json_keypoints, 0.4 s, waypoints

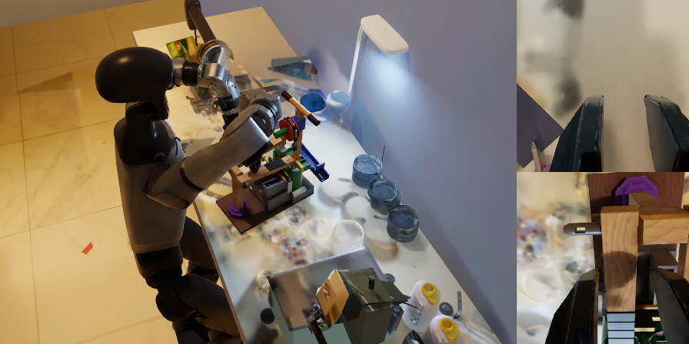R 197 -39 184, -7 -5 -100, -22 98 -3, 29. L 261 191 32, 20 -37 -91, -65 -74 15, 21. Camera -43 -771 1028, 22 63 -75, 94 -33 0
{"right": {"points": [205.2, -32.8, 303.2, 202.0, -62.5, 184.5, 191.4, -15.0, 182.9]}, "left": {"points": [236.5, 235.3, 140.6, 247.2, 176.1, 34.8, 274.0, 206.7, 28.4]}}

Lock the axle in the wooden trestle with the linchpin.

{"right": {"points": [207.0, -33.5, 303.5, 205.2, -64.8, 185.1, 194.8, -17.5, 182.7]}, "left": {"points": [242.2, 255.5, 158.1, 252.4, 215.6, 43.5, 275.7, 250.4, 41.1]}}
